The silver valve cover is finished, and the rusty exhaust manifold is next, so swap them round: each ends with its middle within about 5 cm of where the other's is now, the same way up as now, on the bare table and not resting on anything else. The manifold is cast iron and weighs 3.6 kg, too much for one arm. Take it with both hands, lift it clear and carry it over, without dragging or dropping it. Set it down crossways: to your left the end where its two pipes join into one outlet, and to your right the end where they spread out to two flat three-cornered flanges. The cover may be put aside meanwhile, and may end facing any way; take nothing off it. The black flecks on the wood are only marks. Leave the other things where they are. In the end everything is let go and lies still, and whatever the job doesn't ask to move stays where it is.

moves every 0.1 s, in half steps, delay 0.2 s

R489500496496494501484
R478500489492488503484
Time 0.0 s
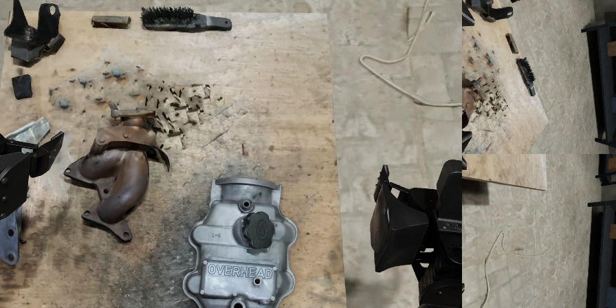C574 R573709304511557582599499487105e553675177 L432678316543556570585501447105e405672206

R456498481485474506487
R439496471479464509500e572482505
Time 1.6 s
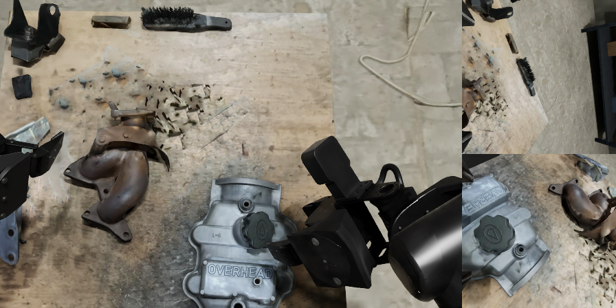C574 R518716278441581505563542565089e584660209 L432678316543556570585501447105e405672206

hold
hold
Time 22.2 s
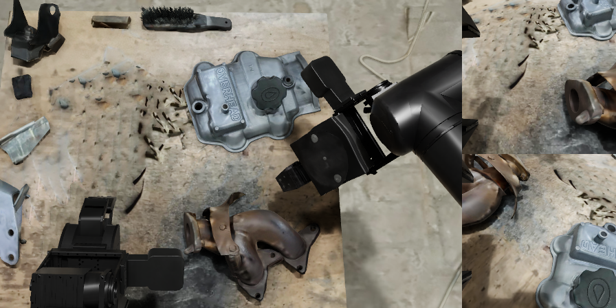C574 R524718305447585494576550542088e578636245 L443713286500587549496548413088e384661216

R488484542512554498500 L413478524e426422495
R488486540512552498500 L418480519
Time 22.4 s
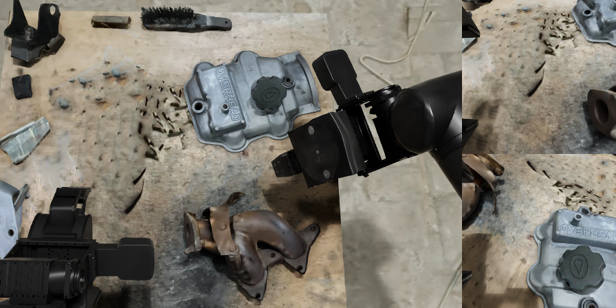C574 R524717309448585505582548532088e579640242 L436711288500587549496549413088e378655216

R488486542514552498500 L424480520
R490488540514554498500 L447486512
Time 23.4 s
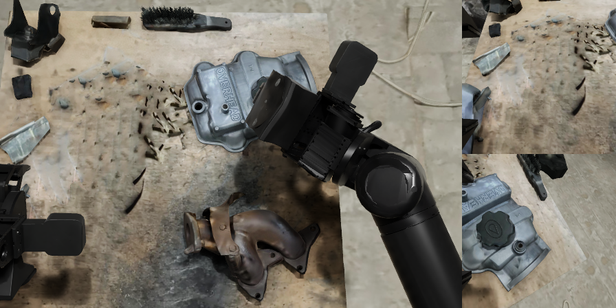C574 R519714333482581557584542467088e566663226 L419707294500587549496549413088e365639215

R501504504 L503506491e504506489
L499504494
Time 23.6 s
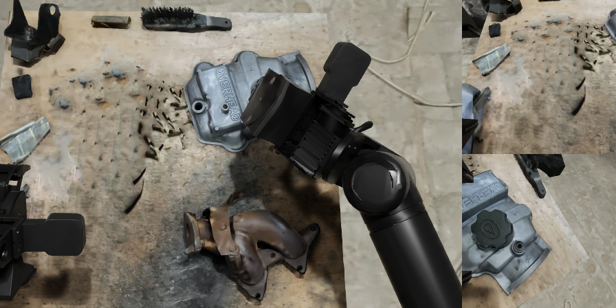C574 R519717334482581556584543466088e564663226 L419707294500587549496549413088e365639214

L499504496
L499504496
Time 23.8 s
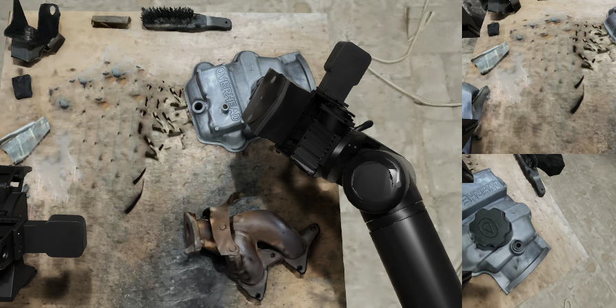C574 R519717334482581556584543466088e564663227 L419707294500587549496549413088e366639214

L499504496
L499504496
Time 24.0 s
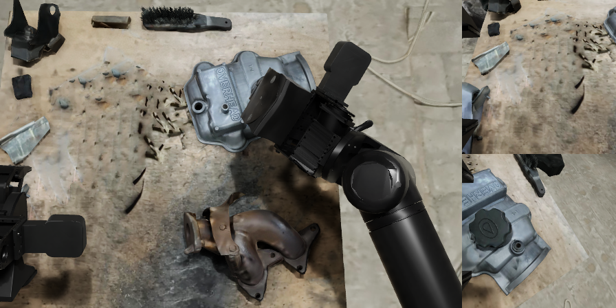C574 R519717334482581556584542466088e564663227 L419707294500587549496549413088e366639214

L501504496
L501504494
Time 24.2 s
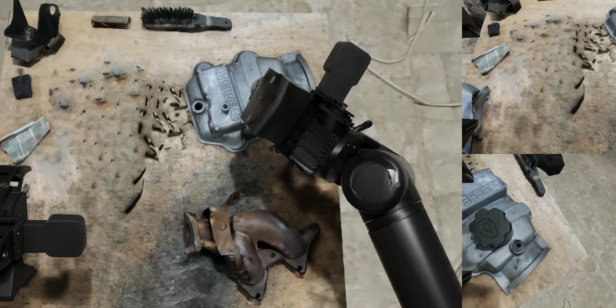C574 R519716334482581556584542466088e564663227 L419707294500587549496549413088e366639214

L499504494
L499504496
L501504496
L501504496
L499504494
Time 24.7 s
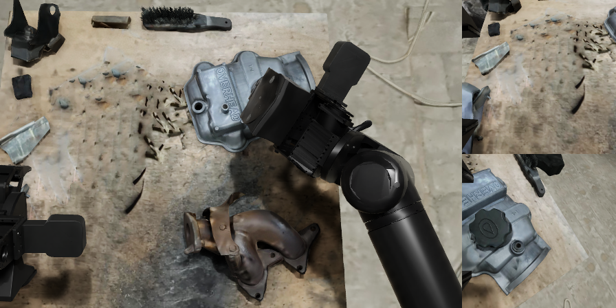C574 R519716334482581556584542466088e564663227 L419707294500587549496549413088e366639214

L499504496
L501504496
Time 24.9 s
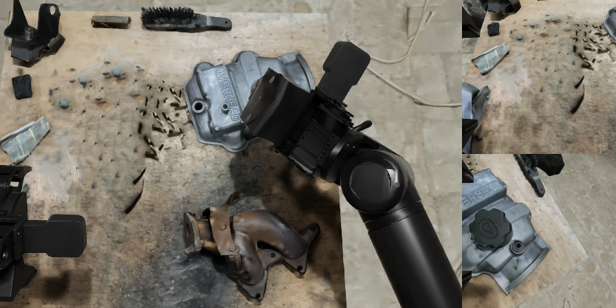C574 R519716334482581556584542466088e564663227 L419707294500587549496549413088e366639214

L501504496
L499504494
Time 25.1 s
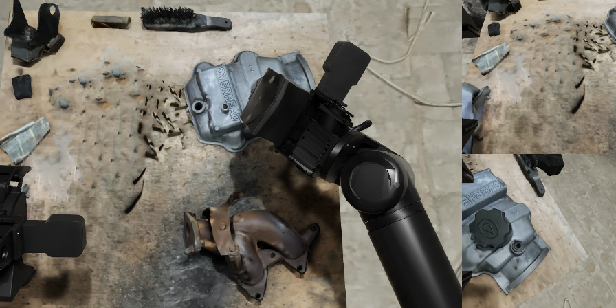C574 R519716334482581556584542466088e564663227 L419707294500587549496549413088e366639214

L499504496
L501504496
L501504496
L501504494
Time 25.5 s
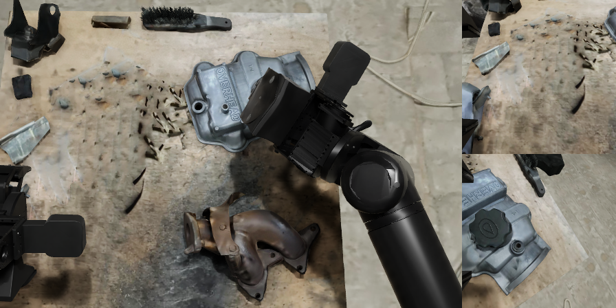C574 R519716334482581556584542466088e564663227 L419707294500587549496549413088e366639214

L501504496
L501504496
L499504496
L499504494
R497510507 L499504494
R496518513 L501504496
R492538526 L501502496
R491552536 L501502496
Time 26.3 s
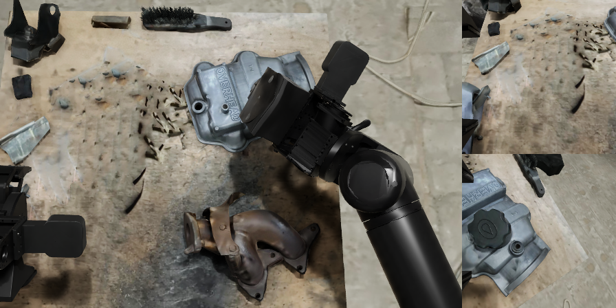C574 R518718335482580557584542466088e563663228 L419707294500587549496549413088e366639214

R491552534 L499504496
R493546530 L499504496
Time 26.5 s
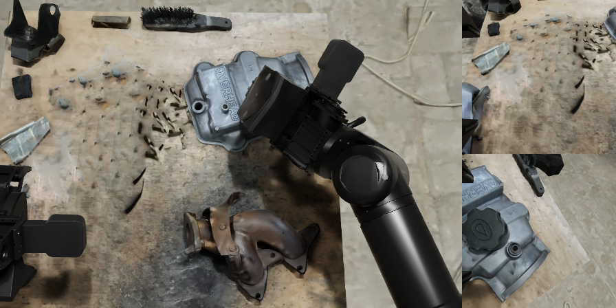C574 R516724340482580557584543466088e559661232 L419707294500587549496549413088e366639214

R496534523e485478535 L501504496
R499524516e493478530 L501504494
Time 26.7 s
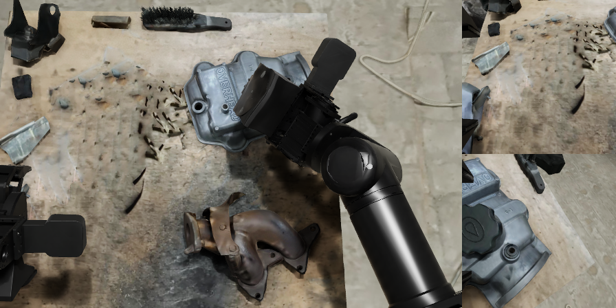C574 R515728343482580557584543466088e556660235 L419707294500587549496549413088e366639214

R504512510499500496460 L501504494
R505506503500502498460 L499504496
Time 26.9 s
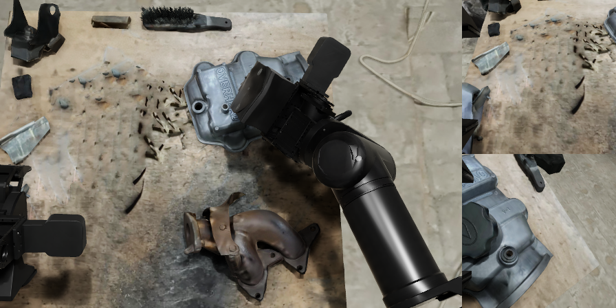C574 R515730344482580557584543466088e556658237 L419707294500587549496549413088e366639214

R500502502500502500460 L499504496
R500502500500500500460 L499504496
